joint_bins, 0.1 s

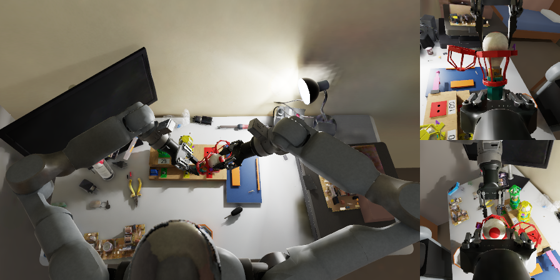R joints 57 28 -100 114 83 -34 -38, 389 -94 318, 4 68 -73, 93 -30 -23, 53. L joints -9 -48 58 -89 -48 27 67, 389 -29 235, -34 -66 -67, -94 26 22, 34. Camera -20 -39 1305, 44 -3 -90, -2 -100 2

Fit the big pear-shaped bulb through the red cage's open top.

135 131 120 129 145 124 138 33 128 128 128 128 128 128 128 0
